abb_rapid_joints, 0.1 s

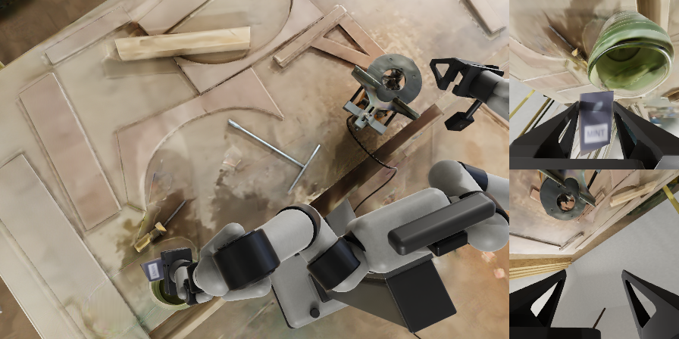R joints 46 69 126 -141 27 -40 -85, 278 -254 533, 78 4 -62, 29 86 42, 89. L joints 2 157 -60 -145 -16 14 12, 136 501 254, 27 38 -88, -95 27 -18, 54. Camera 69 322 1410, 18 -10 -98, -40 -92 2
T_ROB_R: MoveAbsJ [46.0,69.0,125.7,-141.4,27.2,-40.4,-84.7], vmax, fine, tool0;
T_ROB_R: g_MoveTo 89.1;
T_ROB_L: MoveAbsJ [2.4,156.9,-60.2,-145.2,-16.2,14.0,12.0], vmax, fine, tool0;
T_ROB_L: g_MoveTo 53.9;

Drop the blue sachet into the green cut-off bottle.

T_ROB_R: g_MoveTo 89.0;
T_ROB_L: MoveAbsJ [13.4,153.6,-65.6,-145.1,-32.2,31.9,19.5], vmax, fine, tool0;
T_ROB_L: g_MoveTo 47.4;
